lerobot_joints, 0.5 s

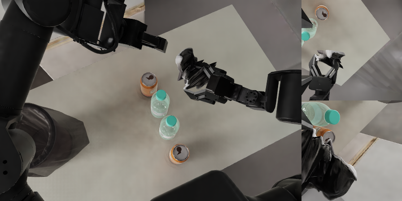R joints 83 -86 -70 -149 -63 28 -13, 380 -184 257, 70 47 -54, 69 -64 33, 70. L joints 62 168 84 -54 149 82 12, 449 -77 434, -8 -57 -82, -66 -58 47, 77. Camera 157 42 1050, 25 -10 -96, -37 -93 0
{"right_j1.pos": 83.5, "right_j2.pos": -85.5, "right_j3.pos": -69.5, "right_j4.pos": -149.3, "right_j5.pos": -62.6, "right_j6.pos": 28.1, "right_j7.pos": -13.4, "right_grip.pos": 65, "left_j1.pos": 61.9, "left_j2.pos": 168.4, "left_j3.pos": 84.1, "left_j4.pos": -54.2, "left_j5.pos": 149.0, "left_j6.pos": 81.6, "left_j7.pos": 11.8, "left_grip.pos": 73}

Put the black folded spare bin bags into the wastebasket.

{"right_j1.pos": 74.8, "right_j2.pos": -96.9, "right_j3.pos": -78.1, "right_j4.pos": -147.5, "right_j5.pos": -78.2, "right_j6.pos": 30.7, "right_j7.pos": -14.6, "right_grip.pos": 27, "left_j1.pos": 61.9, "left_j2.pos": 168.4, "left_j3.pos": 84.1, "left_j4.pos": -54.2, "left_j5.pos": 149.0, "left_j6.pos": 81.6, "left_j7.pos": 11.8, "left_grip.pos": 73}
